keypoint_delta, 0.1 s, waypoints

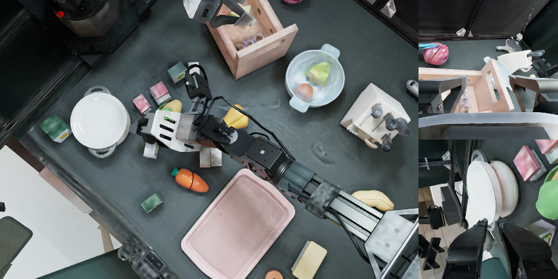R -151 652 105, -85 49 21, 47 87 -12, 12. L 56 569 308, 90 41 -12, 12 -51 -85, 63. Camera 731, -1 99 13, 100 1 0

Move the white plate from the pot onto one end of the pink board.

R492500503501500500496493502 L500499500501500500501500500
